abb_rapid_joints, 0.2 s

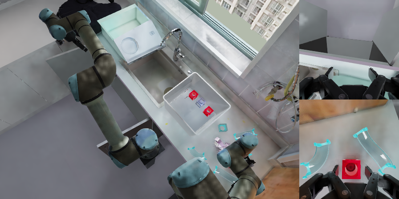R joints 84 -94 140 -136 -102 -82, 342 -169 750, -5 -20 -98, -97 23 0, 71. L joints 175 -42 41 -81 -110 82, 36 976 898, 33 -18 -93, -5 98 -20, 88. Camera -132 8 1928, 26 34 -91, 80 -60 0
T_ROB_R: MoveAbsJ [83.7,-93.5,140.3,-136.3,-102.0,-82.1], vmax, fine, tool0;
T_ROB_R: g_MoveTo 71.2;
T_ROB_L: MoveAbsJ [174.5,-41.9,41.4,-80.8,-110.4,81.8], vmax, fine, tool0;
T_ROB_L: g_MoveTo 87.6;

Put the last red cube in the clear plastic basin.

T_ROB_R: MoveAbsJ [83.2,-91.8,141.3,-138.9,-102.0,-82.7], vmax, fine, tool0;
T_ROB_R: g_MoveTo 70.7;
